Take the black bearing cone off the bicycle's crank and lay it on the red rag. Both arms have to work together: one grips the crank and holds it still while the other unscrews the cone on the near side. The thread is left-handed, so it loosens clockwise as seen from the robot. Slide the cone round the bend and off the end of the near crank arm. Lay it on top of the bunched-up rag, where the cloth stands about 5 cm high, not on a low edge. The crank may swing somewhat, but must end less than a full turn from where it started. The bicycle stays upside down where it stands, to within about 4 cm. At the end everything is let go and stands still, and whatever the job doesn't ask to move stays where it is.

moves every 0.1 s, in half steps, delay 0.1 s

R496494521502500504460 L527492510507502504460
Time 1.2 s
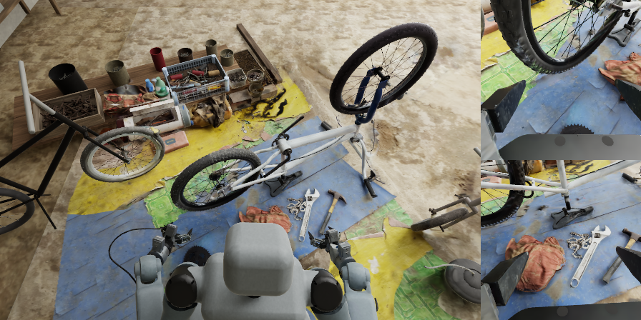C558 R598816347479559578597501525102e602762200 L436818355526559576595496470102e438777209

R492486542506500509460 L554484520514506509460
R490484553508500510469 L574478525515508510460e488482493
R495492535506500506488e539506525 L552484519510504506473e471474493
R494490536506498506500e545500526 L557488515510508506485
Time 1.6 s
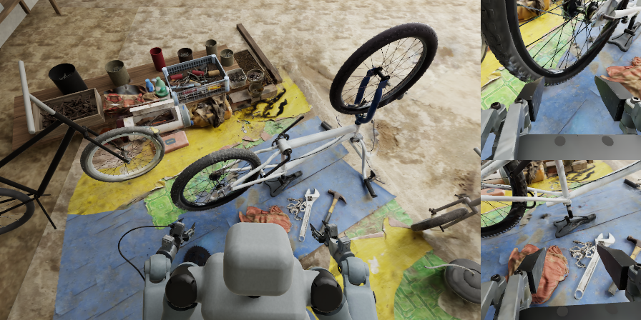C558 R596813355477554581597505525062e605767205 L445815360524554580595505468057e438776208

R492492542505498508500 L563488521514508509494
R491488551506500509500 L574482525516508508500
R494492536503500507500e534508529 L552484519511504505500e476498508
R494492536505500508500e540500530 L554488520511504505500e467500515
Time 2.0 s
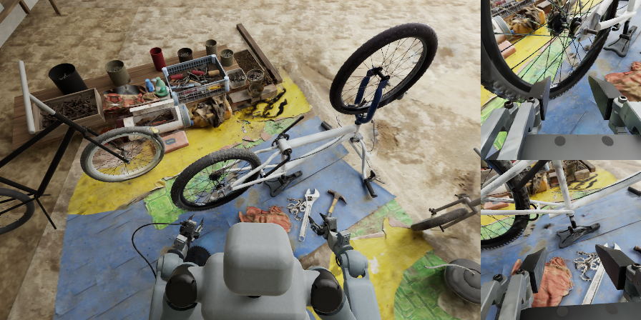C558 R595811363474550583596509525061e612771211 L456813364524548584593514465046e436776209

R491490544507498507500 L563490523514508509500
R490490550506498509500 L576488527516510508500
R494492536503500507500 L551490520510506506500
R494492536506500506500e530502531 L551496520508504505500
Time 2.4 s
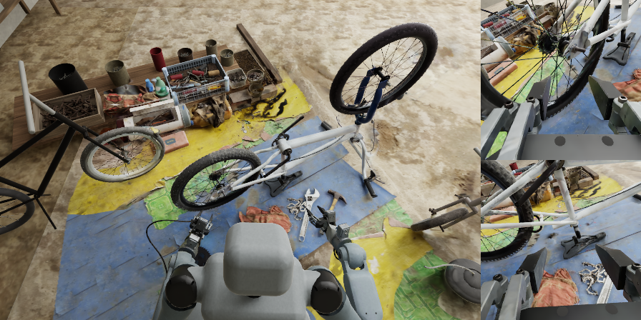C558 R593809372470545584596513527061e618773218 L468810368525542587590524463046e432779213

R491490544506500509500e536502540 L559492530515506510500
R490492550506500509500 L572492532516508508500e490540541
R494494536504500505500 L551498520510506506500e490528531
R492492535506498506500 L550500522510506506500
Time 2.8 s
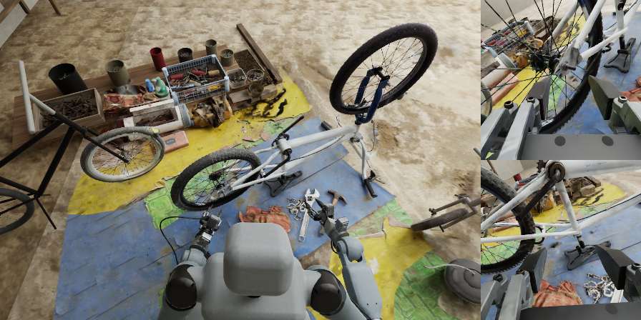C558 R591806380468539586595517527061e623776226 L479809374526535590587533463046e431785219

R490490546506498509500e523512543 L556498531514506509500
R490490553505500510500e523516550 L570498535515506510500
R494496536504500505500 L549500524510504506500
R492494535506500506500 L549504524510506504500
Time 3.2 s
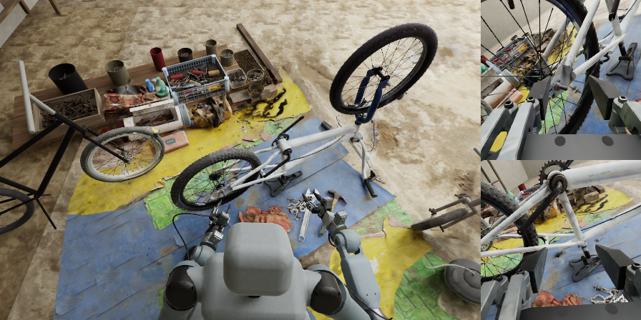C558 R590804388466534587594521528061e626779232 L488808379526529592583542463046e432792226

R490492546506500509500 L555502533514506509500e501536550
R487490554508500510500 L566504537515506510500e505540560
R494496536505500508500 L549504524509506508500
R492496535503500507500e505514534 L548508526509506508500
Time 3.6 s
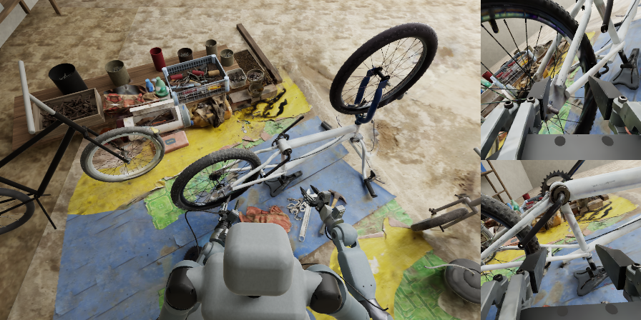C558 R587802397464528589592525530061e626784241 L500808385529521593579550464046e433799236

R488494545505500508500e501520543 L556506535515506510500
R486492552508500510500 L565510539515506510500
R493496538505500508500 L545510526510504506500e502522549
R491498537505500508500 L545510526510506506500e497520553
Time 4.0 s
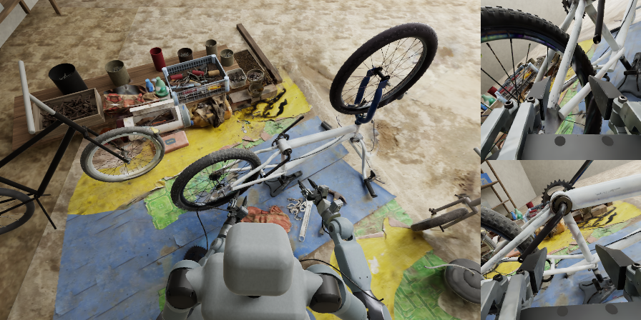C558 R585801405462522590591529531061e626788249 L510809392531514594574559467046e437805245

R486494545506500509500 L554512534514508511500
R484496551506498509500 L563514542516506512500
R491498537506498506500 L544512528509504508500
R491500537506500506500 L544514528509506508500e503514554
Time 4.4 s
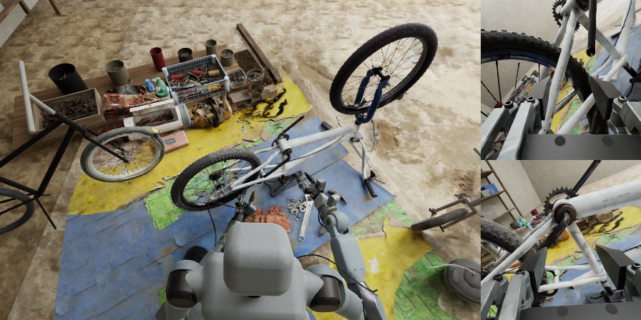C558 R582799414460516590589532533061e623793257 L520810398534508594568567470046e439809256

R484500544505500508500 L552514538515506510500e504514569
R482498550506500509500 L559518542514506511500
R491498537505500508500 L544518528509504508500
R491504530503500507500 L534512524508504505500
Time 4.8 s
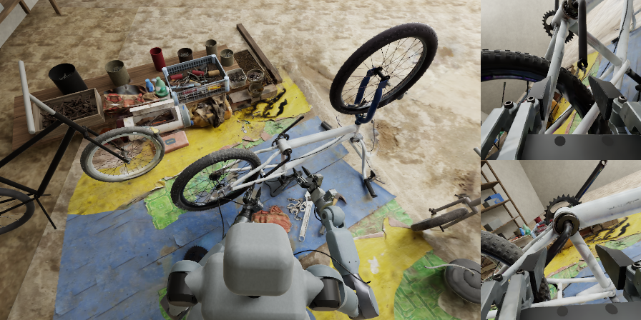C558 R580799422460510591587536534061e620797264 L530813405537501593563573474046e441812267

R492502528 L530512524507504507500e498502551
R488502526502500504500 L528510523507504507500e495502553
R492500521502500504500 L526508519508504505500
R492504516502500504500 L522510514505502503500
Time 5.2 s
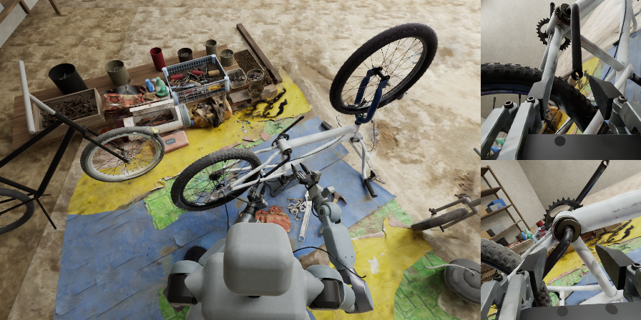C558 R578799427459507591586538535061e618799269 L536814409539497592559577477046e442813275

R496502514 L517508511502502504500
R495502511 L514504509503502502500e491496530
R495500511502500501500 L512504507503502502500e489496533
R496502510 L512506507504502505500
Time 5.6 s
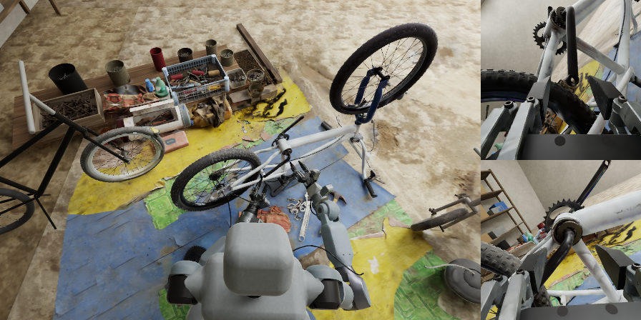C558 R577798430459505591585539535061e616800272 L539815411541496591558579478046e443813280

R496504510501500503500 L512504507
R496502510 L512504507503500502500
R497502505 L510500504e495498518
Le490496515
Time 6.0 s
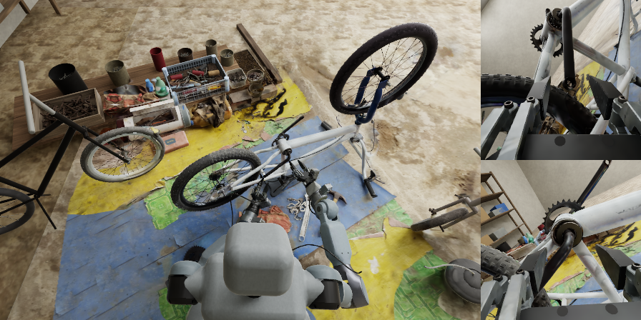C558 R576799431459504591585540536061e615801273 L541816413541494591556580480046e443813283

hold
hold
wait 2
R491500522503500499493 L512496522500500500490
R485502538503500499493 L523494538501500498490
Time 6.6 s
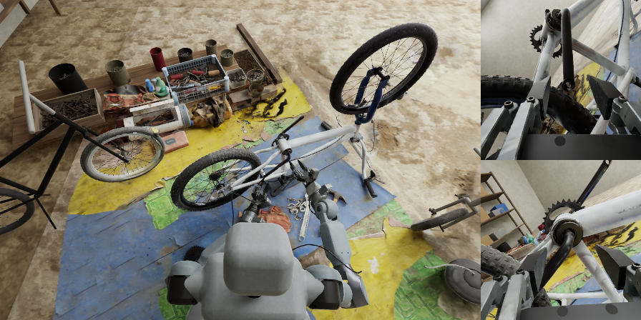C558 R576799432459504591585540536060e615801274 L542816414541494591556580480045e442812286

R484502540 L526492540501500498493
R494502525 L514498523e504496535
R494502520 L509500520e496492536
R493504519 L512498522
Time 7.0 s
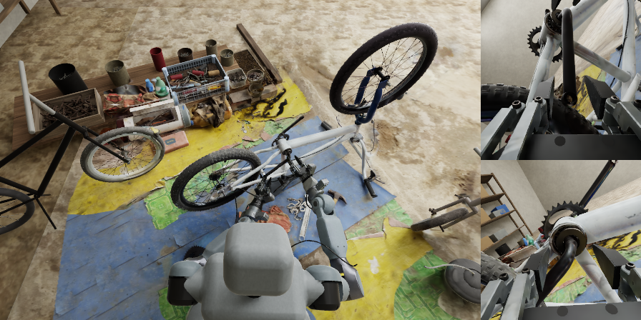C558 R573799438459503591584539536054e613802280 L545815419541494591557580480037e446812291

R491502518 L512498522
R495504516 L511498516
R496504514 L509500513
R497504512 L507498511e493492529
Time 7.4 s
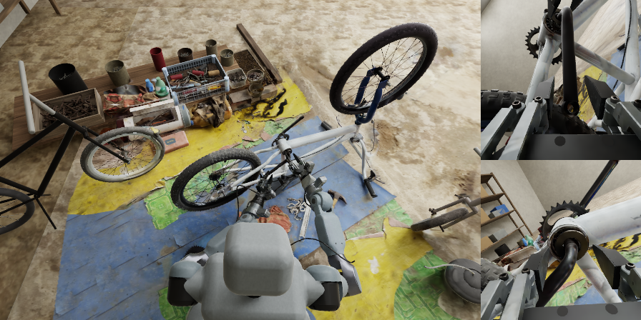C558 R572799442459503591584539536054e611803284 L547815424541494591556580480037e447812296

R495502511 L507498511499502497500e490490531
R495502511 L507498511
R495502511 L507500511
R498502506 L506500506500500500464
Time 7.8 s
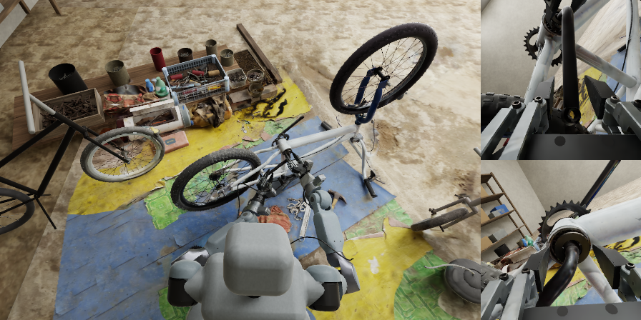C558 R571799444459503591584539536054e610803286 L548815426541494591557580480037e447811300

L503498502500500500464
L501500498500500500476e495496508
L500500500500500500486
L501500498500500500486
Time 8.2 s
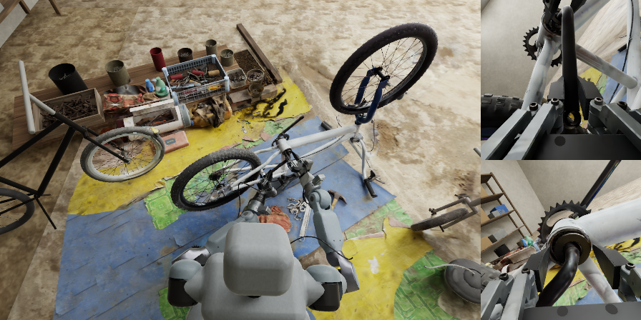C558 R571799445459503591584539536054e610803287 L549814426541494591557579480015e447810302

L501500498500500500486
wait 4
R500500500500500500495
R500500500500500500495
R500500500500500500483
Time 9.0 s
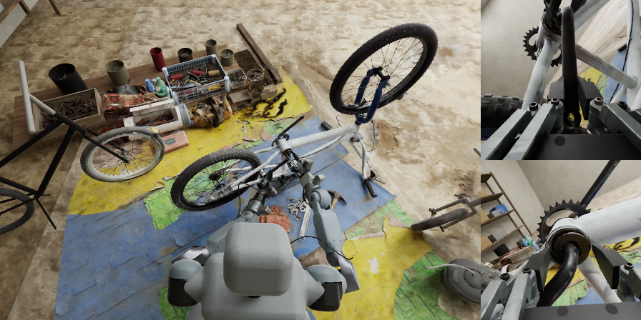C558 R571799445459503591585539536051e610803287 L549814426541494591557580480015e447810302

R500500500500500500485
R500500500500500500490
R500500500500498500493
R500500500500500500494
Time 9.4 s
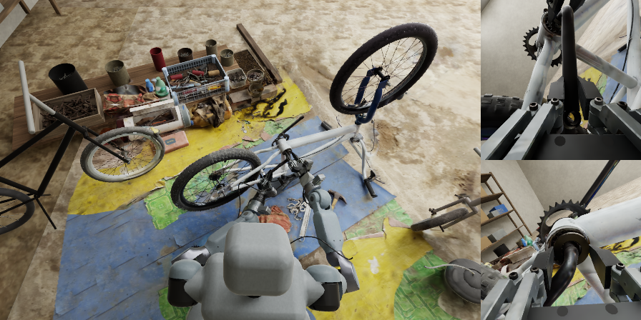C558 R571799445459503591585539536043e610803287 L549814426541494591557580480015e447810302

R500500500500500500494
R500500500483502534490
R501500498468502570490
R501500498465504582504
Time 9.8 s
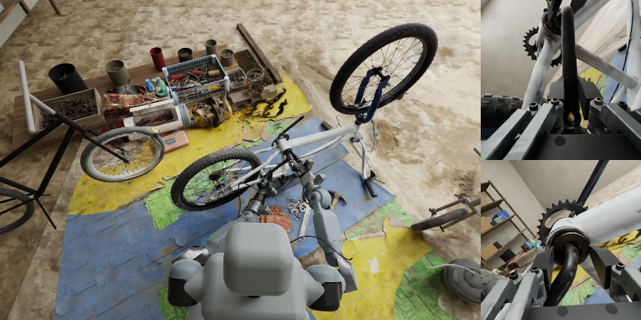C558 R571799445459504591580549534042e608804287 L549814426541494591557580480015e447810302

R501500498465506582500
R501500498465506582500
R501500498465504582500e453514503
R501500498463504581500e469508504
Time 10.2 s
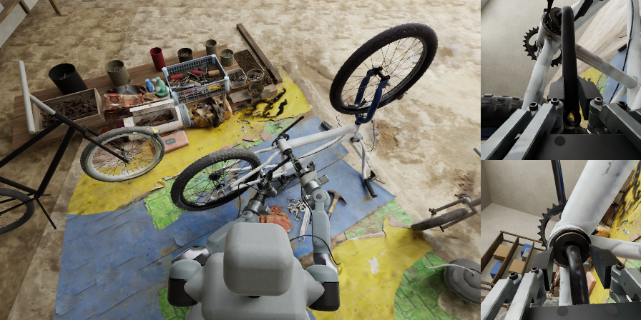C558 R572800445460504592528596508043e592810287 L549814426541494591557580480015e447810302

R500500500464504579490
R500498500485502535514
R500500500505500492511e542490493
R500500500526496443508e593476488
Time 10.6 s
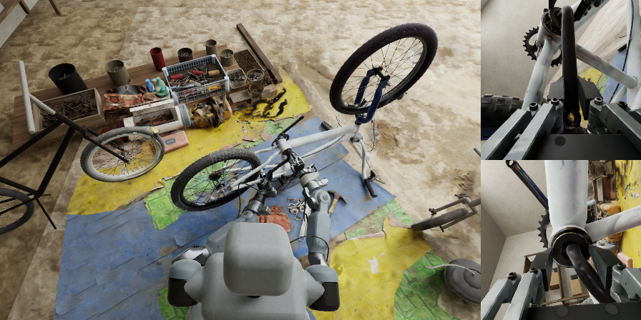C558 R572800445460504592490599492048e587811288 L549814426541494591557580480015e447810302

R499506497539494409500
R494504498543494399500
R493502500544494400500
R496500500544494400500
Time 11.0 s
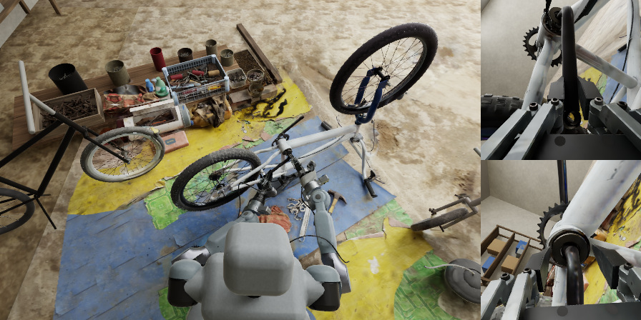C558 R572800445460504592552583519052e605805286 L549814426541494591557580480015e447810302

R496502500544494400500
R494502498524494444483
R496502500504498486483
R500500500500500500488
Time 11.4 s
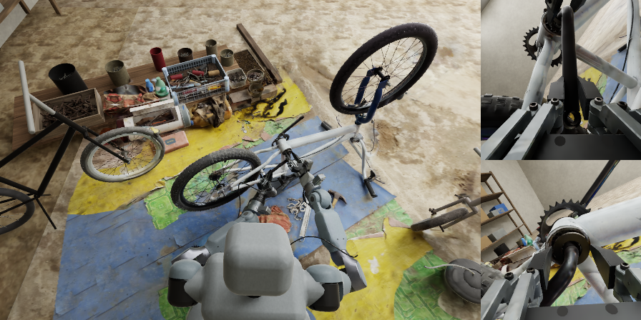C558 R571799445459504591585539536045e616799287 L549814426541494591557580480015e447810302

R500500500500500500493
R500500500500500500493
R500498500500500500493
R500500500485502535490
R501500498469502571490
R503498499465504582490
